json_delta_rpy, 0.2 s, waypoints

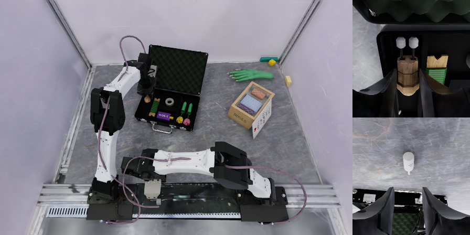R 132 118 57, 24 0 -97, 0 100 0, 38. L 485 188 43, 31 -7 -95, -24 -97 0, 30. Camera -112 15 859, 49 3 -87, 1 -100 -3

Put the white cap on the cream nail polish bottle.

{"right": {"position": {"x": -3.8, "y": -0.1, "z": -23.1}, "rotation": {"roll": 0.1, "pitch": 0.2, "yaw": 0.2}}, "left": {"position": {"x": 0.1, "y": 0.0, "z": 6.8}, "grip": 0.49}}
